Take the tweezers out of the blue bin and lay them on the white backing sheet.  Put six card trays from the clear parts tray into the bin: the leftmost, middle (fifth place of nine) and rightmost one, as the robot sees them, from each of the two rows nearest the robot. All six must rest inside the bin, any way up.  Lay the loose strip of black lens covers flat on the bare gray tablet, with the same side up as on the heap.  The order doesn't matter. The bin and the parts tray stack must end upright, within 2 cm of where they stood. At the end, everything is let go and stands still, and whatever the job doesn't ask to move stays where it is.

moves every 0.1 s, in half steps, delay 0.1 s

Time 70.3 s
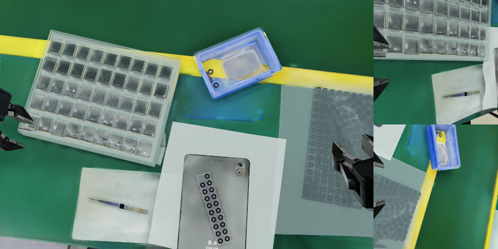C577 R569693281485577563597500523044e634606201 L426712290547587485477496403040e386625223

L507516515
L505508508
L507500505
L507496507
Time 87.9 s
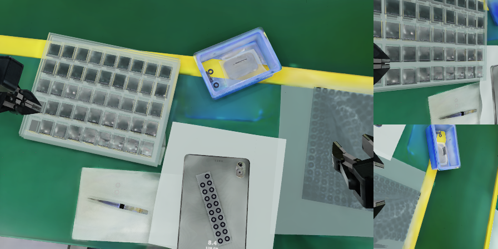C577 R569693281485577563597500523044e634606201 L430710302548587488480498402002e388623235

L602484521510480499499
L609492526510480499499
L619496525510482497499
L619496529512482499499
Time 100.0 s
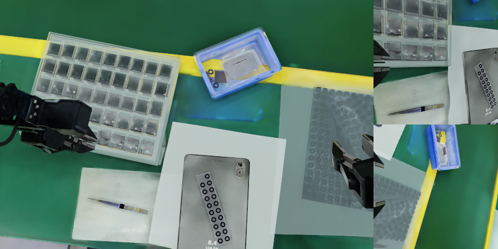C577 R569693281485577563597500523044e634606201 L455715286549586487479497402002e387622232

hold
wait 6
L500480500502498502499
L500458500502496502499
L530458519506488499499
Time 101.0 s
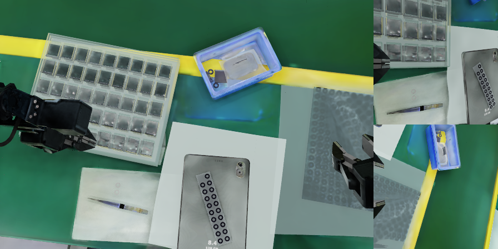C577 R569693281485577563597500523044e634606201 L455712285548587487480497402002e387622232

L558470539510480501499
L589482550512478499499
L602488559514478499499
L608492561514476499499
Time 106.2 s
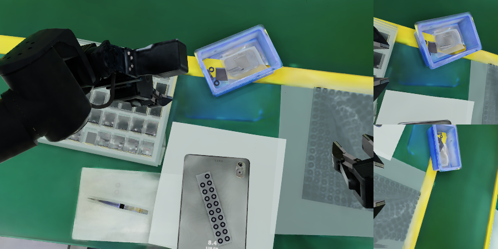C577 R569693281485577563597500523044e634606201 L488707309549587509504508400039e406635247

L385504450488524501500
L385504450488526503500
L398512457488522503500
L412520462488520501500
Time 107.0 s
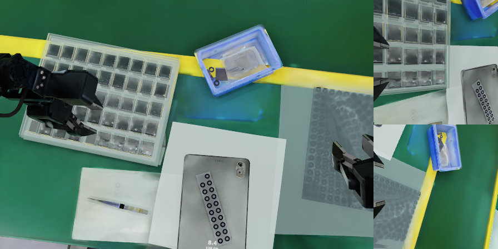C577 R569693281485577563597500523044e634606201 L457714296548587487480496402039e391624240

hold
hold
L500512496
L500524496
L499526494
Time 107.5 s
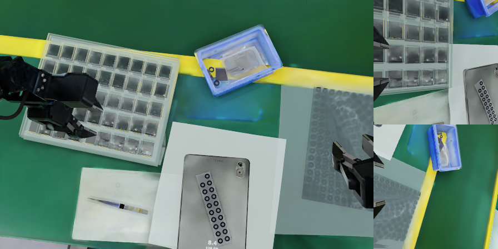C577 R569693281485577563597500523044e634606201 L457716296548587487480497402039e391625240

L499520494
L499512490
L497508484
L494508478
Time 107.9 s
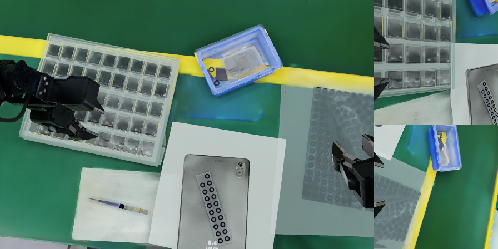C577 R569693281485577563597500523044e634606201 L457718295549586487480497402040e392626239

L493508472
L492500481
L493492487
L496496504
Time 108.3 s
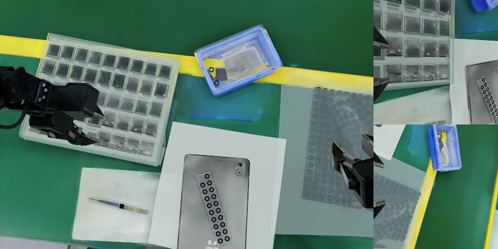C577 R569693281485577563597500523044e634606201 L457717292548587487480496402041e391625239

L502500518
L504500524
L506500520
L504502520
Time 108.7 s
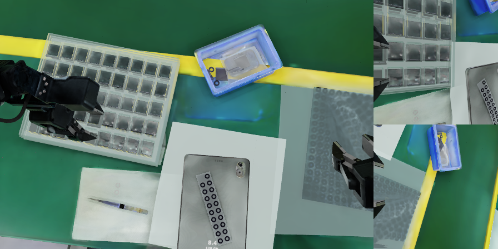C577 R569693281485577563597500523044e634606201 L457717296548587486480496402041e392626240

L506504522
L503510514
L501514506
L498512498
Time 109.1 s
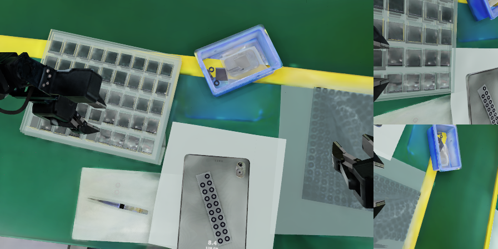C577 R569693281485577563597500523044e634606201 L458718299549586486479496402040e394627241

L497512492
L497510488
L495508486
L495504484
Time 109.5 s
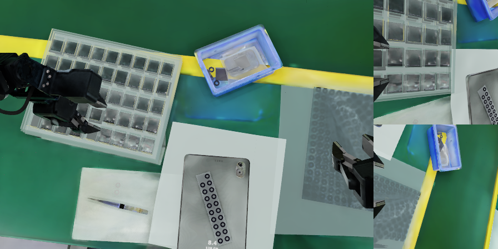C577 R569693281485577563597500523044e634606201 L458718299549586488479497402040e394627241

L494502482
L494496482
L495490486
L495486488
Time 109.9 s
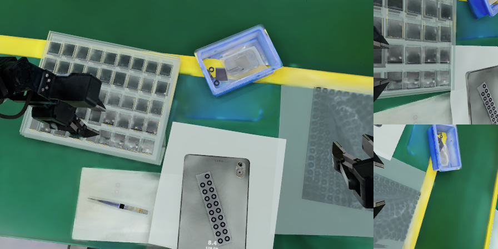C577 R569693281485577563597500523044e634606201 L458717296548587487480496402041e393626240

L495484488
L495486484
L494486482
L494490480
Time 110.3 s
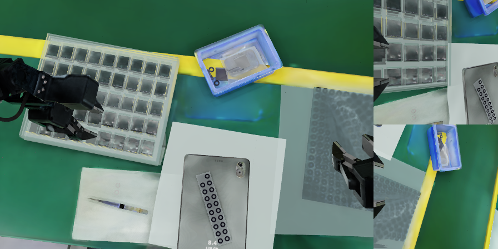C577 R569693281485577563597500523044e634606201 L457714294548587487480497402041e390624239

L492494481
L495498486
L495502492
L495504494
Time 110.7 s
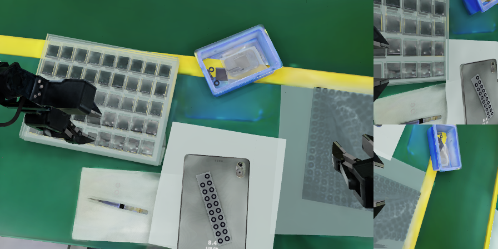C577 R569693281485577563597500523044e634606201 L457712293549586487479497402041e389622238

L495504494
L495502494
L495502494
L496504496
L498504496
L498502498
L498502498
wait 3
L497500494
L497498488
L497498484
L499498484
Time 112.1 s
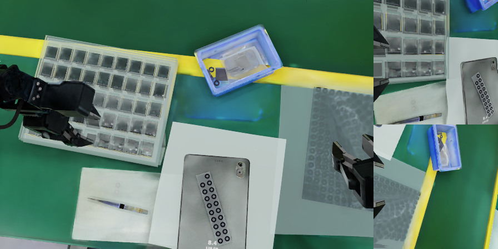C577 R569693281485577563597500523044e634606201 L456712291548587487480496402041e388621237

L499494490
L500488496
L503488512
L506488526
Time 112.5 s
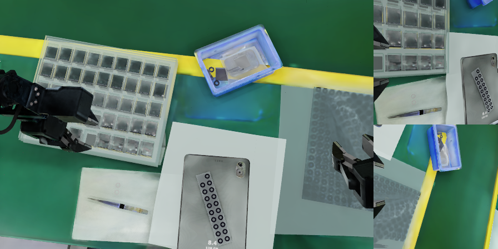C577 R569693281485577563597500523044e634606201 L455712289547587485480494402041e387620237

L511498533
L511508533
L510514521
L509516509
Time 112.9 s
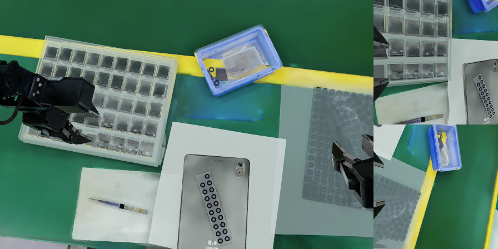C577 R569693281485577563597500523044e634606201 L456714293547587486480495402041e389622238

L508508503
L508500503
L509496505
L509494505
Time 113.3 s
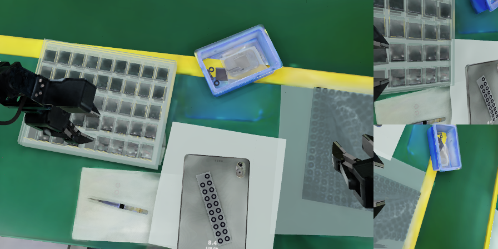C577 R569693281485577563597500523044e634606201 L456715293547587486480495402041e390624238

L509494505
L509494505
L507494505
L505496506
L502496504
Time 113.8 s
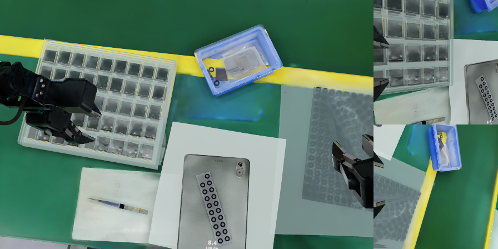C577 R569693281485577563597500523044e634606201 L456715293548587486480495402041e390624239

L502498504
hold
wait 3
L500510496502496500500
L501520494502494500500
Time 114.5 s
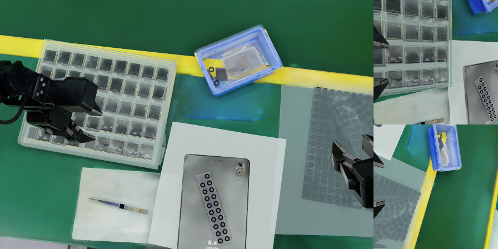C577 R569693281485577563597500523044e634606201 L457715294548587488481497402041e390624239

L499524488
L499520492
L499512490
L499506484
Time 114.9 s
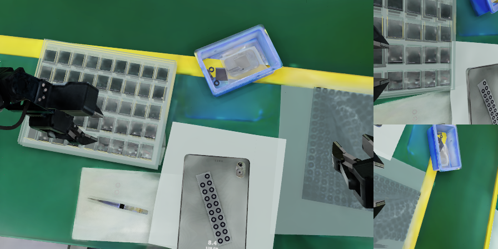C577 R569693281485577563597500523044e634606201 L457718294549587489482497402041e391625238

L499498486
L495490490
L498492498
L498498504
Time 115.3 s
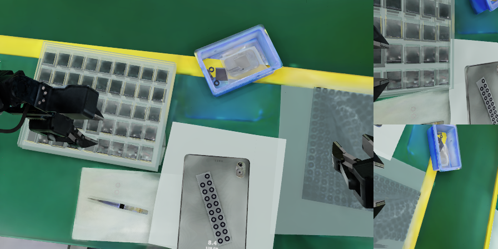C577 R569693281485577563597500523044e634606201 L457717292549587489482497402041e390624237

L499502510
L501502512
L506504526
L508506539
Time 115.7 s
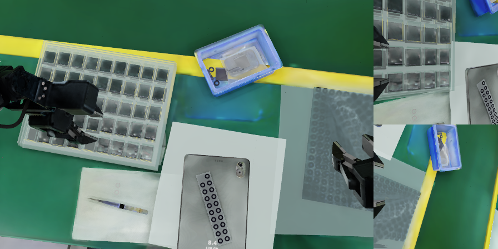C577 R569693281485577563597500523044e634606201 L457718295548587488482496402041e392625239

L507508530
L501512512
L498512496
L497512492
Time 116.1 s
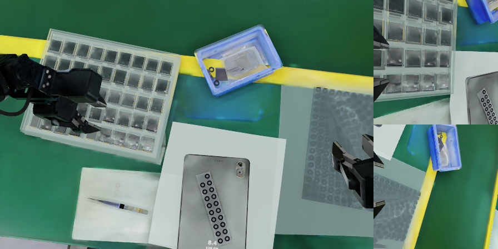C577 R569693281485577563597500523044e634606201 L458718299549586489482497402040e394627241

L497510488
L497508484
L494504482
L494502480
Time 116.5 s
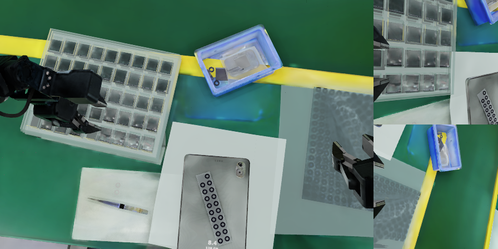C577 R569693281485577563597500523044e634606201 L458718298549586490482498402040e393627240

L495496484
L495490486
L495486486
L495484484
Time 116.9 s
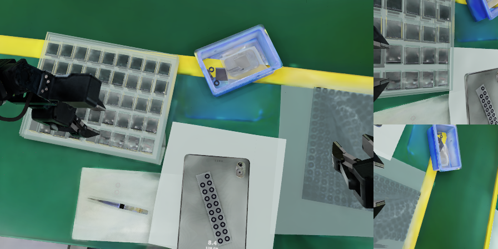C577 R569693281485577563597500523044e634606201 L458716296549587489482498402040e392625239

L494486482
L494488482
L494492480
L494494478
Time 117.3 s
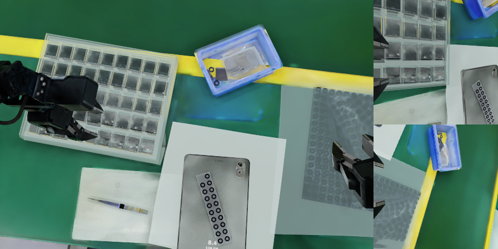C577 R569693281485577563597500523044e634606201 L457713294549587489482498402040e390623238

L495498484
L495502490
L497504494
L497504494
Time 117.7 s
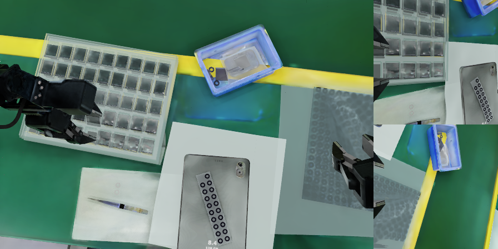C577 R569693281485577563597500523044e634606201 L457712293549587489482498402041e388622237

L497504494
L497504494
L497504494
L497502494
L498502496
L498502498
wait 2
L497500494
L497498488
L497498484
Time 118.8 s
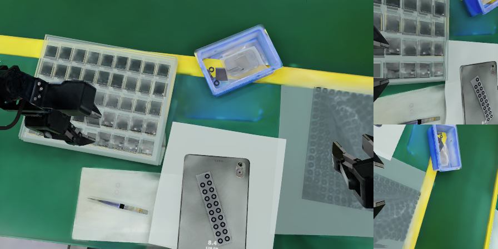C577 R569693281485577563597500523044e634606201 L457712292549587489482497402041e388621237

L497498484
L497494492
L500488498
L501488512
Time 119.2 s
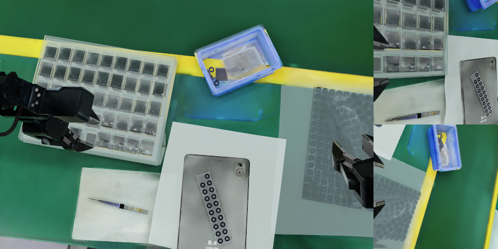C577 R569693281485577563597500523044e634606201 L456712289548587488482496402041e387620236

L504488526
L507496535
L507506535
L506514526
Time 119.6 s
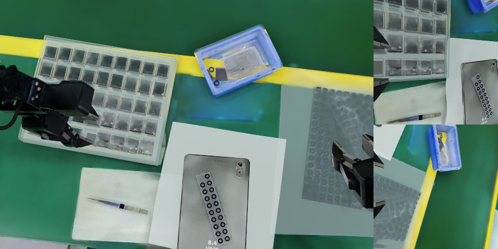C577 R569693281485577563597500523044e634606201 L456712293548587488482496402041e388621237

L505516514
L507508505
L506500503
L507496505
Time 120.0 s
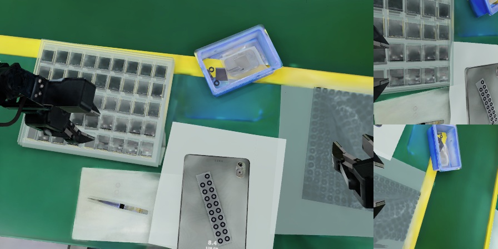C577 R569693281485577563597500523044e634606201 L456715294548587488483496402041e390623238

L507496505
L507496505
L507494505
L505496506
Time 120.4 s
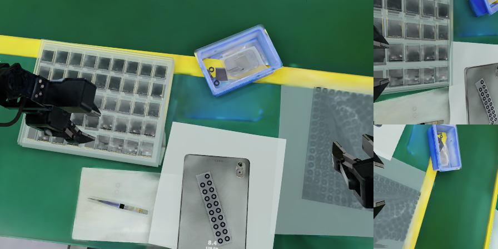C577 R569693281485577563597500523044e634606201 L456715294548587488482496402041e390623238

L502496504
L500496504
L500498504
hold
hold
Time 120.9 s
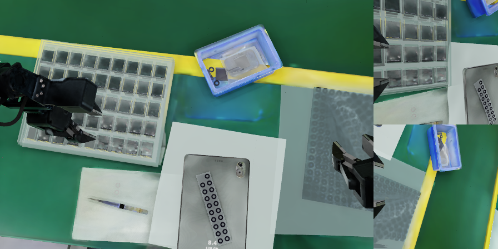C577 R569693281485577563597500523044e634606201 L457715294548587488482497402041e390624238

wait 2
L498510498500496500500
L496520496500494500500
L495524492
L499520492
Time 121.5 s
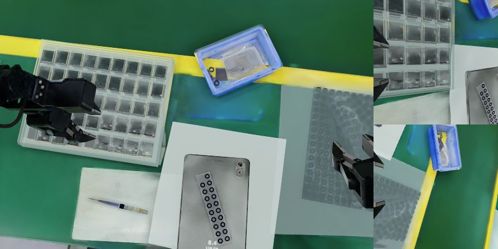C577 R569693281485577563597500523044e634606201 L456717294549587490484497401041e390624238

L501512490
L501506486
L499496486
L497490490
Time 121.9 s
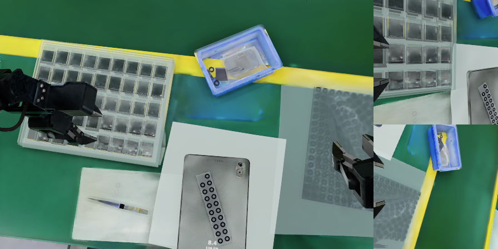C577 R569693281485577563597500523044e634606201 L456718293549587490485498401041e390625237

L498492498
L498498504
L499502508
L503502514
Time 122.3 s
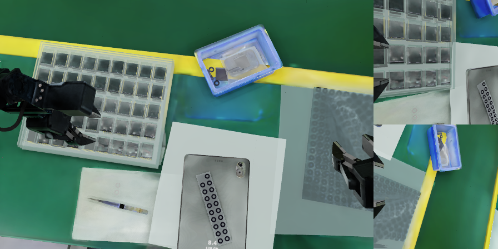C577 R569693281485577563597500523044e634606201 L456717293549587490485497401041e390624238

L506504526
L507504537
L504508526
L501512510
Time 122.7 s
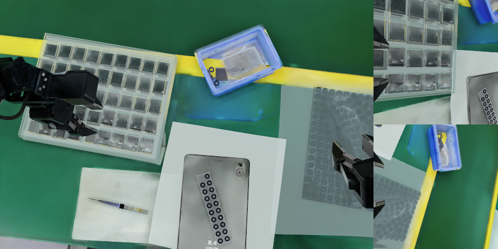C577 R569693281485577563597500523044e634606201 L457718299549587490485497401041e393626240

L500512496
L499510492
L499510490
L497508486
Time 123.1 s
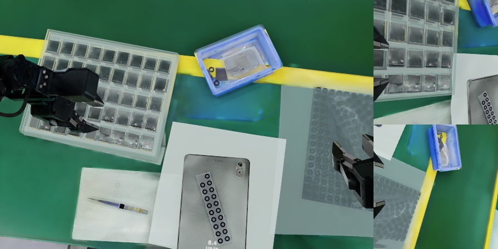C577 R569693281485577563597500523044e634606201 L457718299549586490485498401040e393627240

L496504482
L496500480
L497494484
L497490486
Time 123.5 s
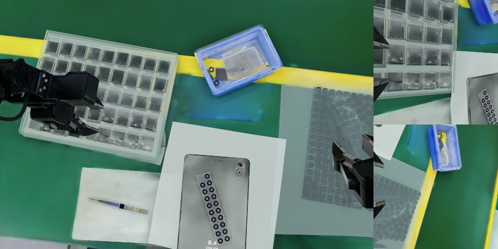C577 R569693281485577563597500523044e634606201 L457718298549587490485498401040e392626239

L497486488
L497484486
L497486484
L494488480
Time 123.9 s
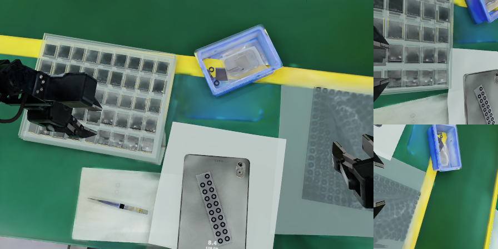C577 R569693281485577563597500523044e634606201 L457715296549587490485498401040e390624238

L494492480
L494494478
L497498484
L497502490
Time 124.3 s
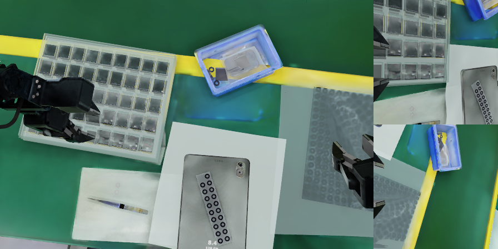C577 R569693281485577563597500523044e634606201 L456712293549587490484498401040e388622237

L497504494
L497504494
L497504494
L497504494
L497504494
L497504494
L498502496
L498502496
L498502496
L498502496
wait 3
L497500494
L497500490
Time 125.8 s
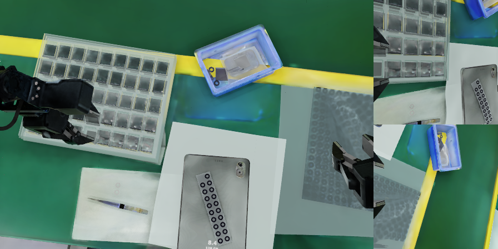C577 R569693281485577563597500523044e634606201 L456712292549587490485497401041e388621236

L497500488
L497500488
L497494494
L498490498
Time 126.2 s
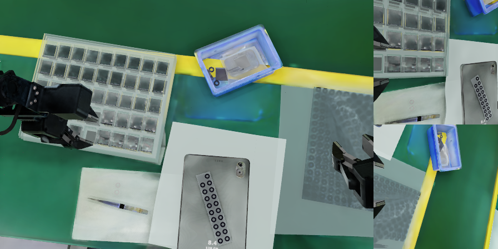C577 R569693281485577563597500523044e634606201 L456712290549587490485497401041e387620236

L501488512
L506488526
L511498535
L511506535
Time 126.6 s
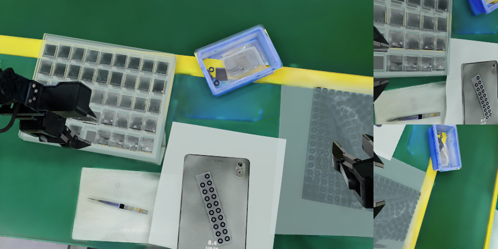C577 R569693281485577563597500523044e634606201 L455712292548587489485495401041e387621236

L508512525
L507514515
L507508509
L507498509
